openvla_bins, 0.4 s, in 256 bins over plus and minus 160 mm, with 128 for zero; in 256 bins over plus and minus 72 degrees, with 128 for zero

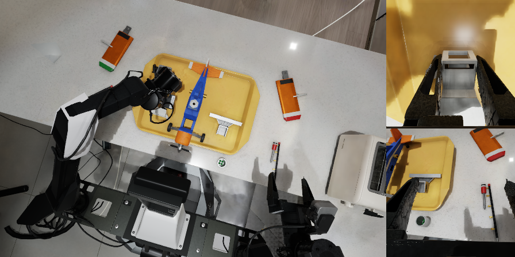R 242 135 566, 6 -85 52, 95 21 24, 89. L -106 -109 788, 8 -16 98, 96 29 -3, 32. Camera 810, -1 -9 -100

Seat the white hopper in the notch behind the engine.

99 68 120 123 117 122 177 129 120 79 123 145 103 0
